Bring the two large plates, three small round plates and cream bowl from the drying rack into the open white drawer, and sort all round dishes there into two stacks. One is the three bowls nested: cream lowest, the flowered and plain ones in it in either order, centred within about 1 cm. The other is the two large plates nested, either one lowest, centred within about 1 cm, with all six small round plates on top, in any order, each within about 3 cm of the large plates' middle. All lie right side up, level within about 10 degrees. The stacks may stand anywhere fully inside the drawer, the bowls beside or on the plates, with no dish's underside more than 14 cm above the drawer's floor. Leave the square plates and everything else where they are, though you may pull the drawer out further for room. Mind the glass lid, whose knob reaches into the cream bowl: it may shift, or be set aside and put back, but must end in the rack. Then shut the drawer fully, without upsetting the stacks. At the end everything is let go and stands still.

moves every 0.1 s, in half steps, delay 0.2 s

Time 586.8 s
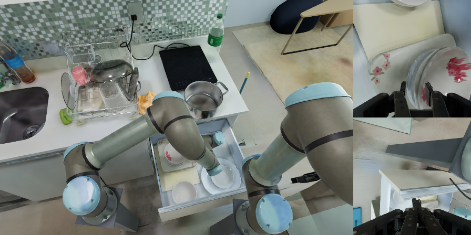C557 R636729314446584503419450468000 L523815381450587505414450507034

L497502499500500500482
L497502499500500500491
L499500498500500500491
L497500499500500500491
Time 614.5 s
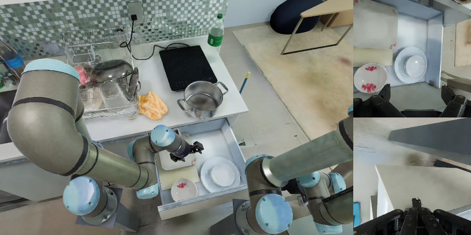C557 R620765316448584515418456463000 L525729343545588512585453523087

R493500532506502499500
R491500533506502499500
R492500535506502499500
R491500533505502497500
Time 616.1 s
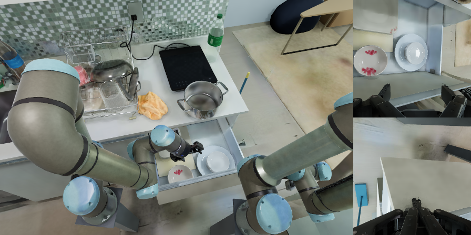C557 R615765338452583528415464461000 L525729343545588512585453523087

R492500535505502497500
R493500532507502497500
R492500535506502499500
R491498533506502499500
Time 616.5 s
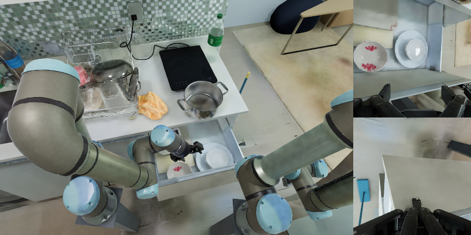C557 R613765345454583531414467461000 L525729343545588512585453523087

R493500532506502499500
R493500532505500497500
R492500530505500497500
R491498533505502497500
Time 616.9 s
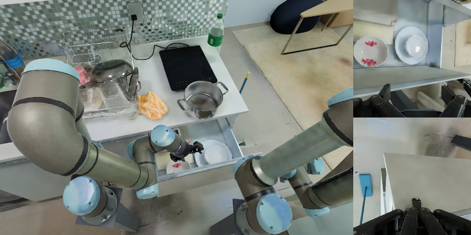C557 R612765350455582535413469461000 L525729343545588512585453523087

R491498533506502499500
R491500533506502499500
R492500535506502499500
R492500535505502497500
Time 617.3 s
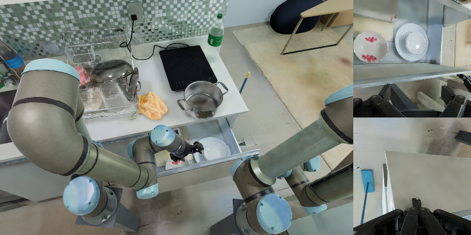C557 R611765355456581538413471460000 L525729343545588512585453523087

R493500532505502497500
R493500532505502497500
R493500532506502499500
R492498535506502499500
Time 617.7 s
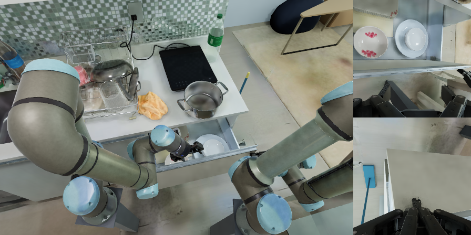C557 R609765361458581541412474460000 L525729343545588512585453523087

R491498533506502499500
R493500532505502497500
R492500535506500499500
R494500534505500497500
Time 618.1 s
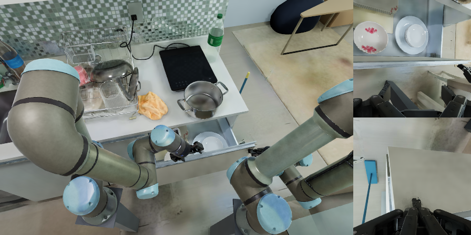C557 R608765367459579545411476461000 L525729343545588512585453523087

R493498532506502499500
R492498530505502497500
R493500532
R492500535504500498500
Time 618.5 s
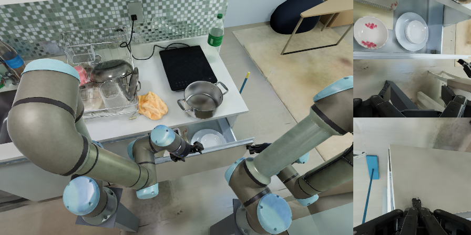C557 R606765373460578548411479461000 L525729343545588512585453523087

R492500535504502500500
R491500533506502499500
R491498533
R491500533504500498500
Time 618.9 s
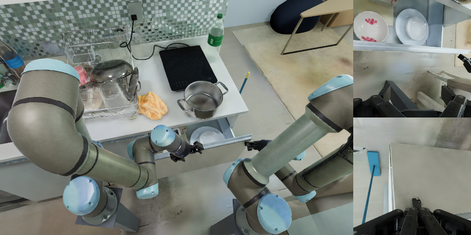C557 R605765379461577551410480461000 L525729343545588512585453523087

R493498532504502498500
R493500532
R493500532
R492500535
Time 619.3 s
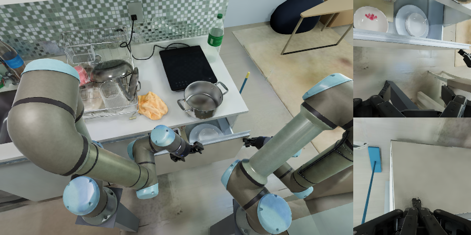C557 R603765384462576552410482461000 L525729343545588512585453523087

R491500533
R491500533
R491500533
R493500532
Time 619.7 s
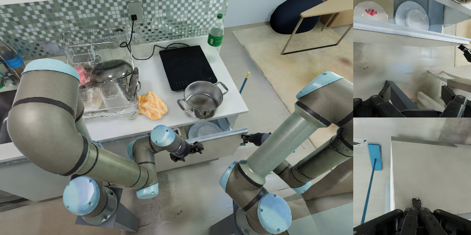C557 R602765390462576553410482461000 L525729343545588512585453523087

R492500530
R492500530
R493500532
R493500532
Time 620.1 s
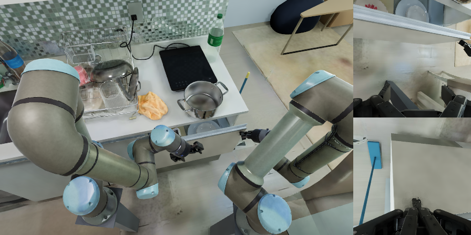C557 R600765396462576553410482461000 L525729343545588512585453523087

R492500530
R493500528
R494500525
R495500522
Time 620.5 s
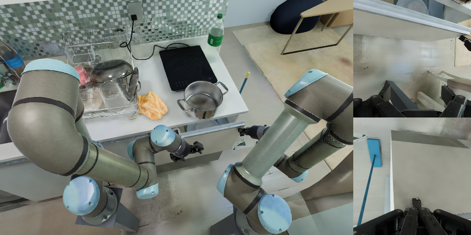C557 R599765401462576553410482461000 L525729343545588512585453523087

R494500520
R495500518
R497500517
R499500512
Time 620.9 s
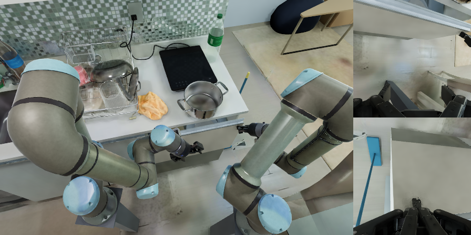C557 R598764405462576553410482461000 L525729343545588512585453523087

R499500512
R496500511
R497500512
R496500511
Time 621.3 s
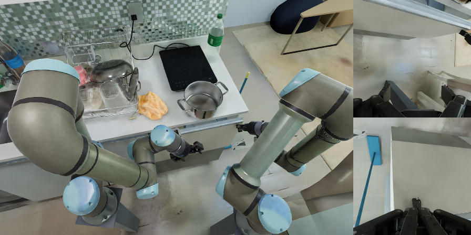C557 R597764407462576553410482461000 L525729343545588512585453523087

R498500510
R497500508
R500500509
R499500507
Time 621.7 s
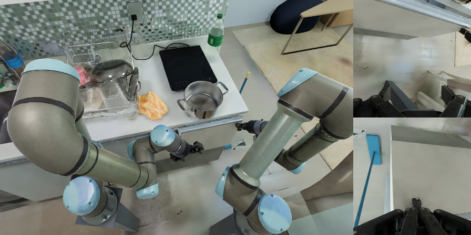C557 R597764409462576553410482461000 L525729343545588512585453523087

R499500507
R498502505
R499502507
R499500507
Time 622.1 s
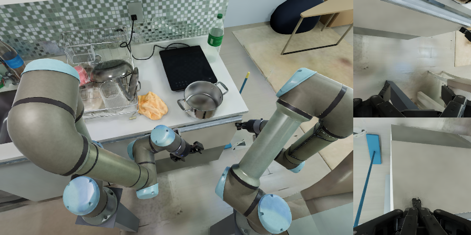C557 R597764410462576553410482461000 L525729343545588512585453523087

R499498507
R498500505
R499500507
R499500507
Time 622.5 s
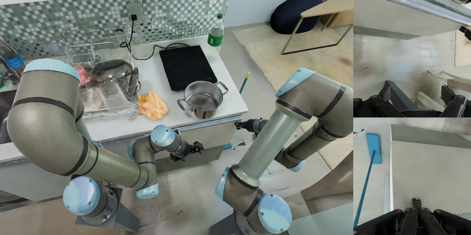C557 R596765411462576553410482461000 L525729343545588512585453523087

R499500507
R500500504
hold
hold
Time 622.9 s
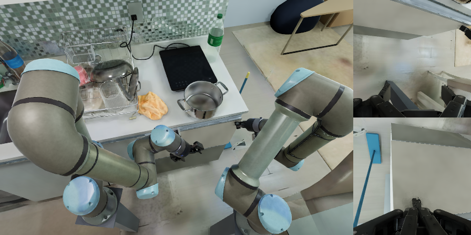C557 R596764412462576553410482461000 L525729343545588512585453523087

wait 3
R500500504
R500502504
R501502506502500499500
R500504504
hold
hold
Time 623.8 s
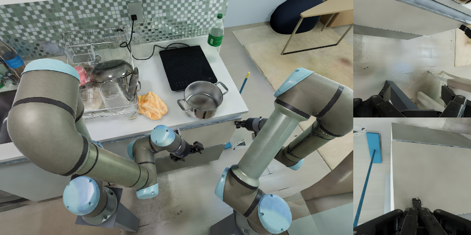C557 R596765413463576553410483461000 L525729343545588512585453523087

R498500501
R499500503
hold
R500500504
hold
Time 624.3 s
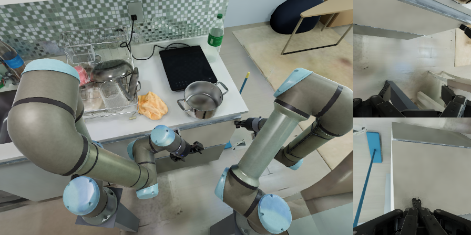C557 R596765414463576553410483461000 L525729343545588512585453523087

R497500504
R499500503
R497500504
hold
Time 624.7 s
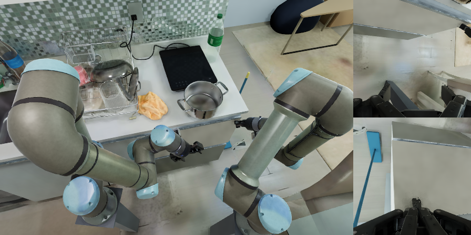C557 R596765414462576553410483461000 L525729343545588512585453523087

R499500503
R499500503
R500500504
R498500505
R500500500
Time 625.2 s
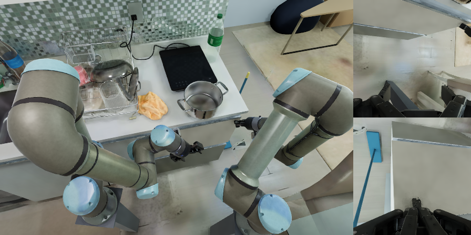C557 R596765415463576553410483461000 L525729343545588512585453523087

R500500500
R500500504
hold
R503484483498500501517
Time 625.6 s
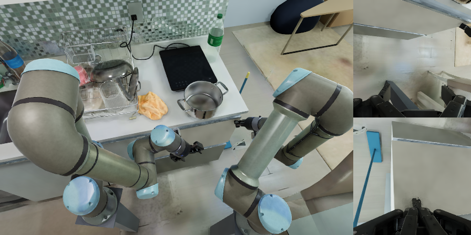C557 R596765415463576553410483461000 L525729343545588512585453523087

R508466465498500501517
R517438441500500500540
R521426431502500499533
R524418423500500500540
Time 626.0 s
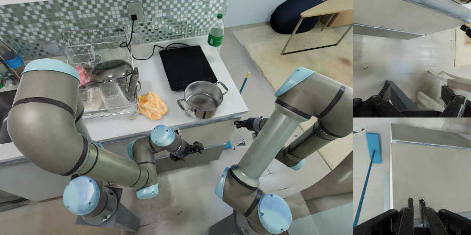C557 R597760410462576552410482461017 L525729343545588512585453523087

R522418424500500500540
R517434437500500500540
R514448449502500499532
R508474474500500500519
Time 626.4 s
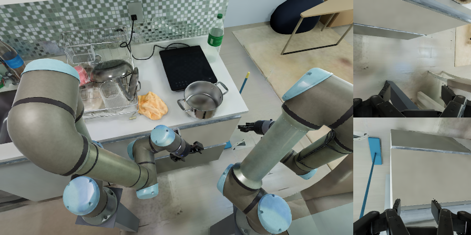C557 R600748398462576552410482461062 L525729343545588512585453523087

R504488489500500500506
hold
hold
hold
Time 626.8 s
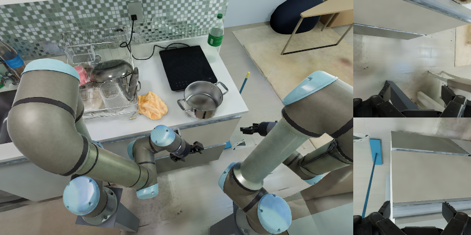C557 R601743393462576553410482461088 L525729343545588512585453523087

hold
hold
hold
hold
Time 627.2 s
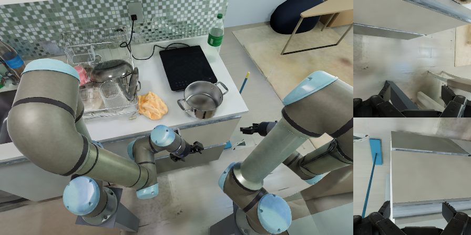C557 R601743393462576553410482461088 L525729343545588512585453523087

hold
hold
hold
hold
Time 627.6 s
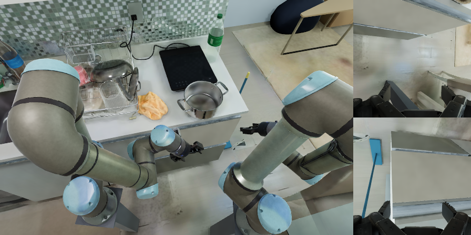C557 R601743393462576553410482461088 L525729343545588512585453523087

hold
hold
hold
hold
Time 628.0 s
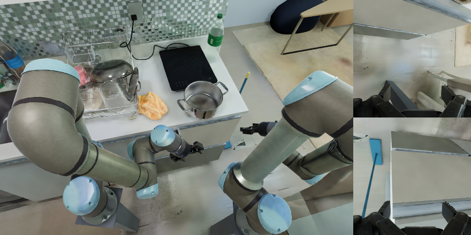C557 R601743393462576553410482461088 L525729343545588512585453523087

done
